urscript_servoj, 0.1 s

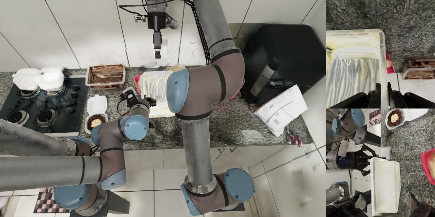R joints 103 -53 33 -35 -82 101, 505 -21 370, -59 0 -81, 81 -1 -59, 87. L joints 11 -110 144 -138 -37 -72, 399 57 220, 82 0 -58, 0 100 0, 13. Camera -102 -18 932, 52 -2 -85, -4 -100 0
servoj([1.7916, -0.9238, 0.5743, -0.6096, -1.4361, 1.7664]) # right
rq_move(2) # right
servoj([0.1895, -1.9183, 2.5149, -2.4166, -0.6464, -1.2498]) # left
rq_move(217) # left

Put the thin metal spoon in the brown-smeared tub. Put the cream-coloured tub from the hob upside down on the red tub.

servoj([1.7911, -0.9260, 0.5779, -0.6112, -1.4363, 1.7649]) # right
rq_move(0) # right
servoj([0.1913, -1.9174, 2.5150, -2.4259, -0.6481, -1.2429]) # left
rq_move(254) # left
